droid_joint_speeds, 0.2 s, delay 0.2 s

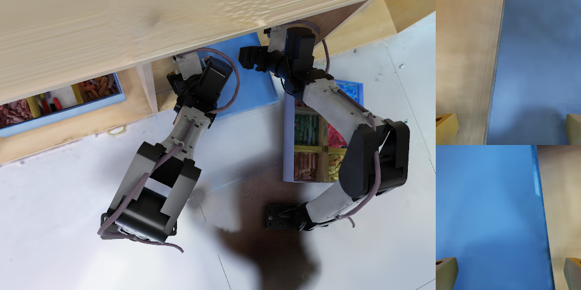R joints 11 114 70 -2 -13 7, 492 -97 48, 62 35 -70, 24 -94 -25, 75. L joints -27 106 56 2 -27 -45, 431 94 46, 74 13 -66, 36 -90 23, 76. Camera 137 154 784, 10 -18 -98, -2 -98 18

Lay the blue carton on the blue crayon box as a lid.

[0.06, 0.04, 0.05, 0.00, 0.03, 0.08, 0.19, -0.01, 0.10, 0.18, -0.15, 0.06, -0.03, 0.19]
